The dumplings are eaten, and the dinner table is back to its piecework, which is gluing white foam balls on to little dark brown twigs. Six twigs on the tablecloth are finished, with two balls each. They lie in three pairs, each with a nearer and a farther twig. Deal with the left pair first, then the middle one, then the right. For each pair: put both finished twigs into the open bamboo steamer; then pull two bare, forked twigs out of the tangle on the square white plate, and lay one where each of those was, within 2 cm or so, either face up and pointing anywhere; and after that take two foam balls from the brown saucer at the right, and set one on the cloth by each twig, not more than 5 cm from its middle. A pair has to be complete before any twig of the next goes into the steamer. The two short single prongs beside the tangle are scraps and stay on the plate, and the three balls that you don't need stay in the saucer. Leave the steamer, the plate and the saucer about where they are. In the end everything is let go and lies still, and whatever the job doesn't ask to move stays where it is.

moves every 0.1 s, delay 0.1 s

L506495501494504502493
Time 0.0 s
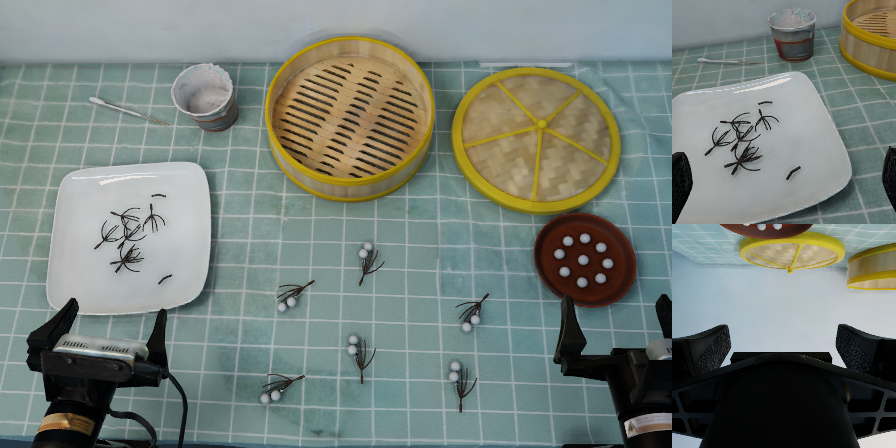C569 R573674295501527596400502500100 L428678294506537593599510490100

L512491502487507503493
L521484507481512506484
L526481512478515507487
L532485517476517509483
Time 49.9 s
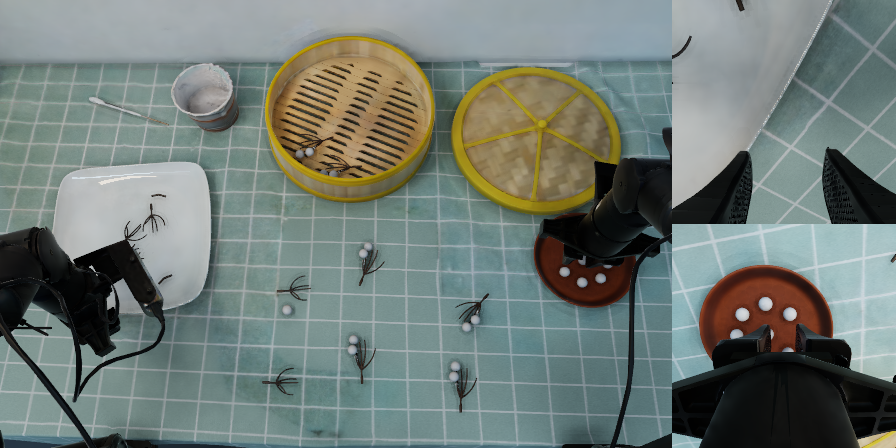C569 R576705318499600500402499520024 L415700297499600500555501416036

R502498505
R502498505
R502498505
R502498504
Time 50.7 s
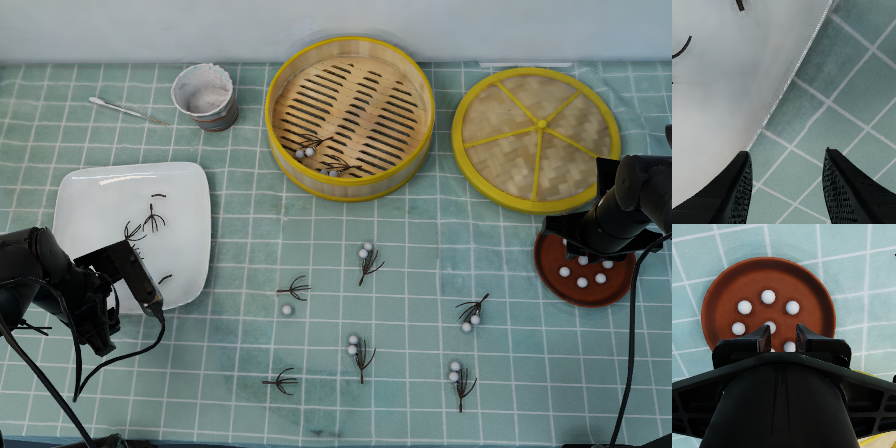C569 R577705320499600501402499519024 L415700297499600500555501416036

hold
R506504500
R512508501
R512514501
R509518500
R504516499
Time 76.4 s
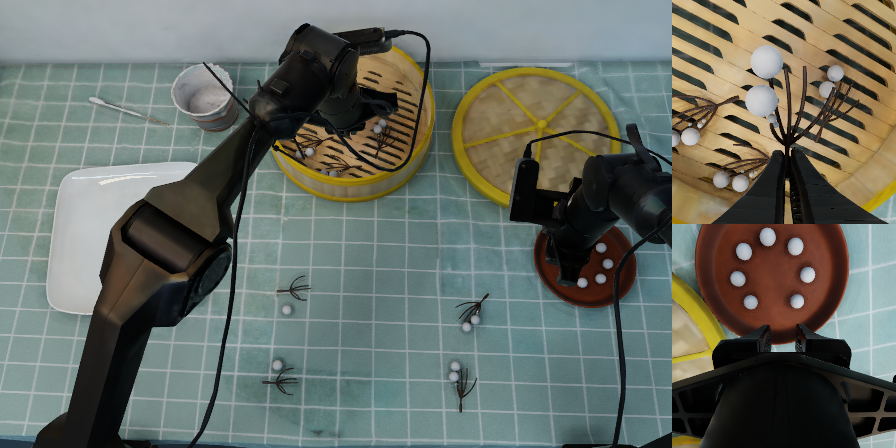C569 R569705320500600500474500403023 L497692364512597521599487504002

L502543507496501502500
L504532503497501501500
L505517502
L506508502
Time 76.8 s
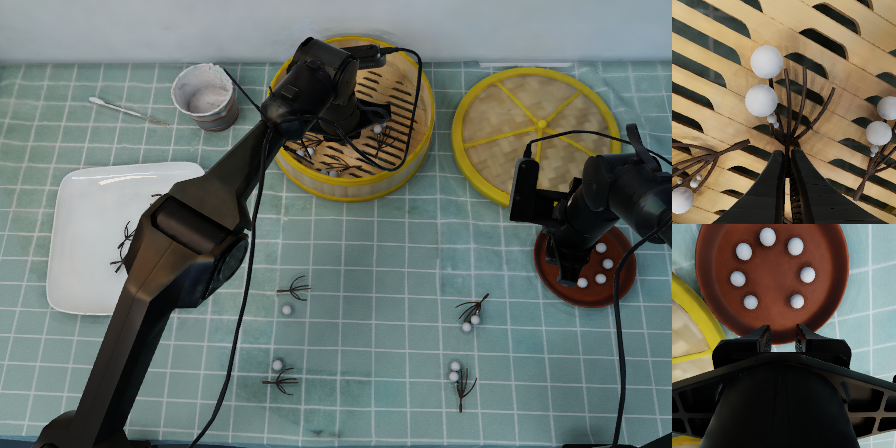C569 R569705320500600500474500403023 L495706367508598517599491504002

L506504501
L506503500
L505503500
L505503500
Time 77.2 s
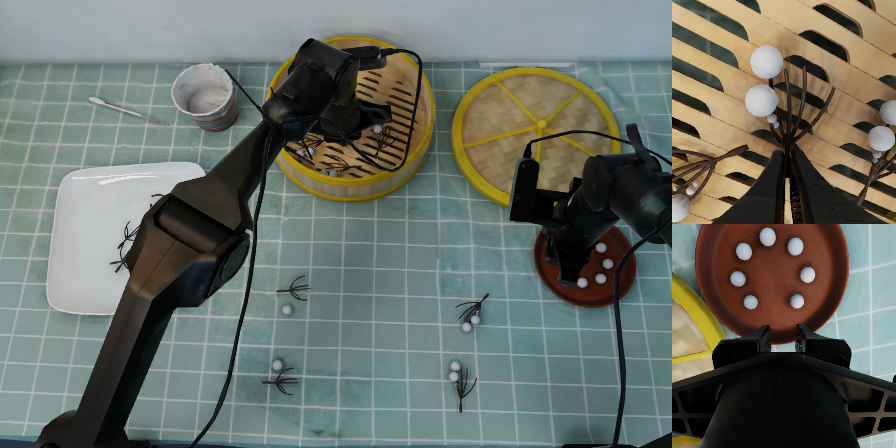C569 R569705320500600500474500403023 L495706368509598517599491504002

L504503500
L503503500
L502502500
hold
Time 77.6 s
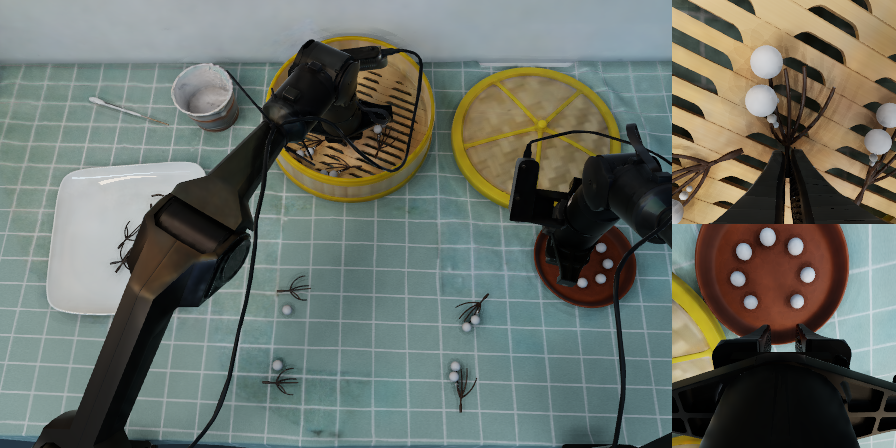C569 R569705320500600500474500403023 L496707368510598517599490504002

hold
hold
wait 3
L499499500500500500515
L499498500500500500515
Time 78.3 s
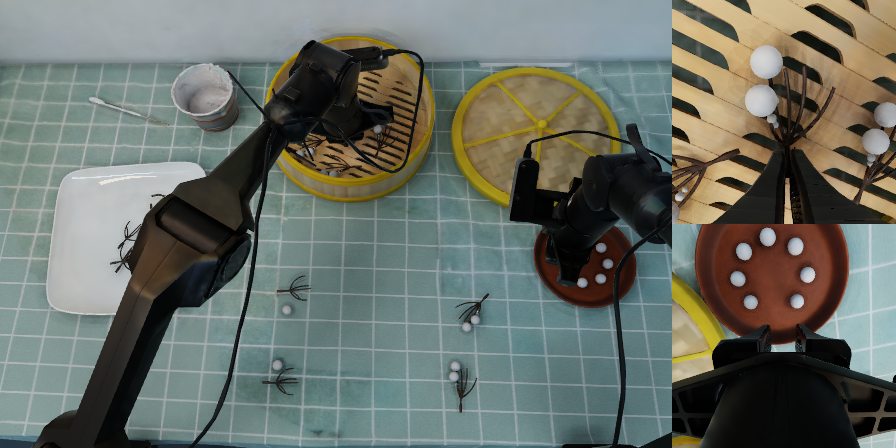C569 R569705320500600500474500403023 L496707368510598517599489504005

L500490500501500499508
L500482500503500498500
L494466498503499498506
L489451498504499497506
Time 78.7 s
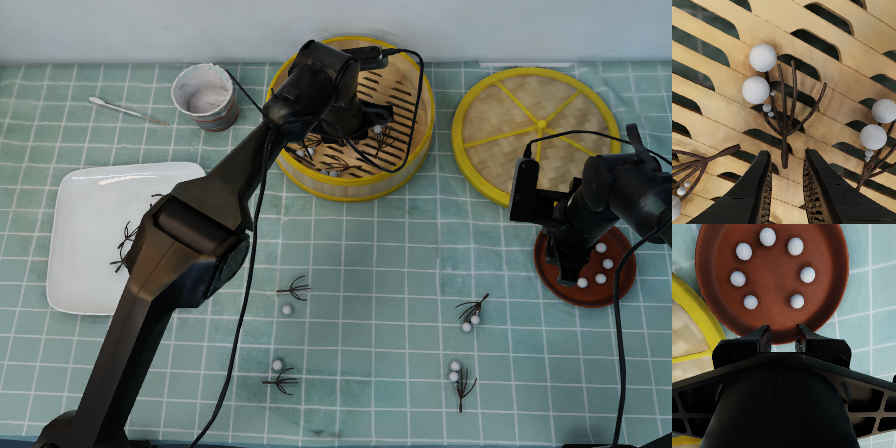C569 R569705320500600500474500403023 L496705367510598518599489504017

L468452491502498499512
L447460483498497502510
L430479480495496504513
L424492479495496504509
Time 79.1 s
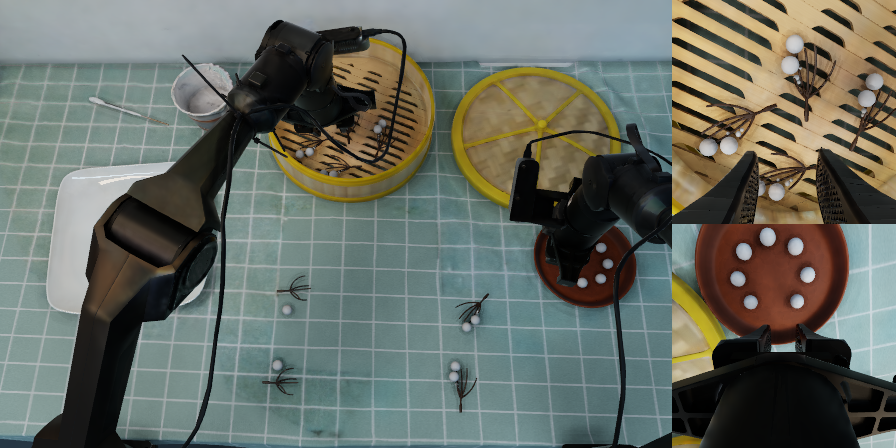C569 R569705320500600500474500403023 L487691363511598518599488505031

L424501478495497503513
L426505478495497503510
L428509478495497503513
L429512478495497504509
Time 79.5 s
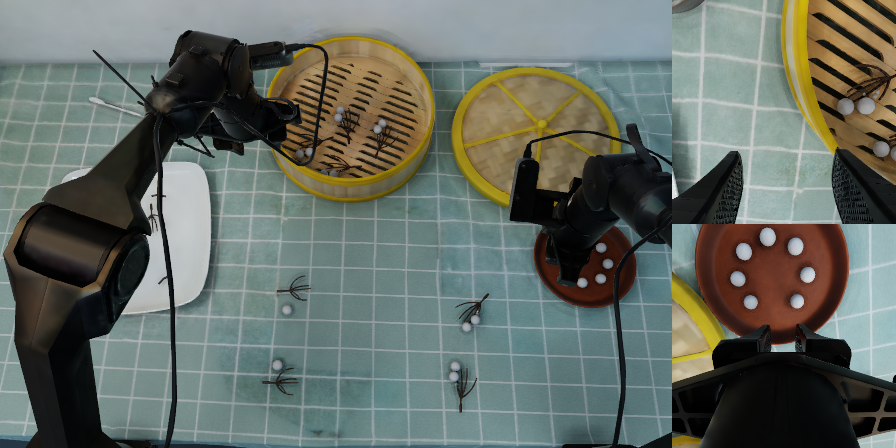C569 R569705320500600500474500403023 L462692356506599511599493510048

L429515477494497504500
L429517477494497503500
L433516479495498503500
L437515480496498503500
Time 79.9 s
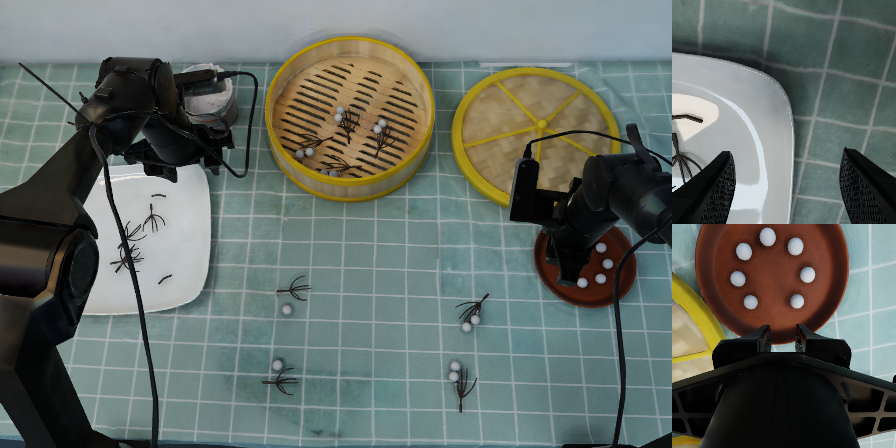C569 R569705320500600500474500403023 L438698348502600503599498514054

L450511484497499502500
L460508487497499502500
L476503493
L487500496
